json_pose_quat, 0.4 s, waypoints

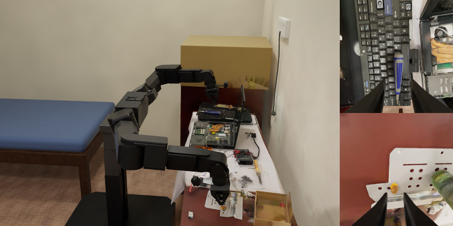R 554 -492 40, 11 13 -99, 6 99 14, 24. L 523 441 130, 28 -1 -96, -15 -99 -4, 37. Base. Camera 500 -1645 807, -12 93 -34, 99 12 0
{"right": {"position": [0.554, -0.492, 0.040], "rotation": [0.052, 0.034, 0.996, 0.067], "gripper": 0.024}, "left": {"position": [0.523, 0.441, 0.130], "rotation": [0.007, -0.987, 0.079, -0.143], "gripper": 0.037}, "base": [0.000, 0.000, 0.000]}

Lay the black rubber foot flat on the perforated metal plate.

{"right": {"position": [0.540, -0.485, 0.110], "rotation": [0.071, 0.045, 0.995, 0.062], "gripper": 0.025}, "left": {"gripper": 0.038}}
